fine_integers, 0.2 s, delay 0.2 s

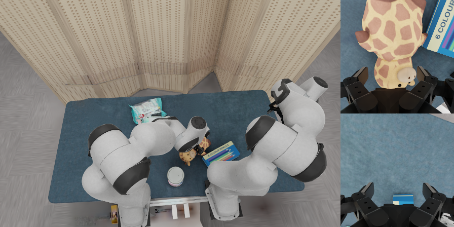R 313 -573 234, 0 17 -98, -95 -31 -5, 85. L 236 -103 117, 2 2 -100, -76 -65 -3, 85. Camera -153 38 1222, 49 -3 -87, -9 -100 -2
31325,-57345,23444,-24344,17483,1568,8497,23626,-10284,11749,-28268,13100,-73,8493

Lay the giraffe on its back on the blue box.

31303,-57368,23444,-24360,17456,1564,8500,23920,-10995,7230,-28553,13180,5,8499
